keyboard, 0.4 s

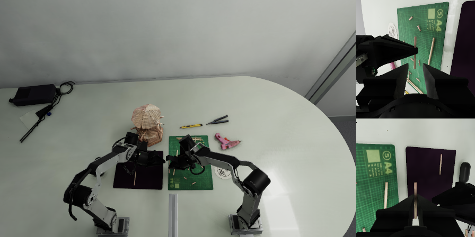R -59 933 349, -67 74 -1, -74 -67 0, 3. L -99 911 365, 80 60 2, -60 80 -1, 25. Camera 1015, -2 83 56, 100 2 0

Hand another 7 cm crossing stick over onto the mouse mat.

R> a6 s6 j2 x3 L> d13 f7
